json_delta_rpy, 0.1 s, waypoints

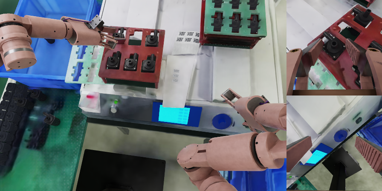R 390 -454 255, 29 -1 -96, -67 -72 -19, 81. L 597 -53 300, 48 -48 -73, -71 -71 0, 49. Camera 202 -239 875, 31 11 -94, 14 -99 -7

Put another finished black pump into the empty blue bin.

{"right": {"position": {"x": 0.9, "y": -0.3, "z": 0.9}, "rotation": {"roll": 0.0, "pitch": -0.2, "yaw": 0.1}}, "left": {"position": {"x": 0.1, "y": -0.6, "z": 29.4}, "rotation": {"roll": 0.0, "pitch": -0.2, "yaw": 0.3}, "grip": 0.09}}
